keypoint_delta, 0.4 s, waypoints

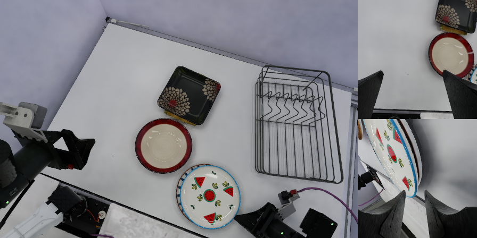R 192 720 -79, -56 67 49, 52 74 -42, 28. L -260 495 127, 28 52 81, 96 -15 -23, 92. Camera 774, 0 94 33, 100 0 0

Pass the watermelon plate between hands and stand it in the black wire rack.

R492512510504505500501498504 L500500500
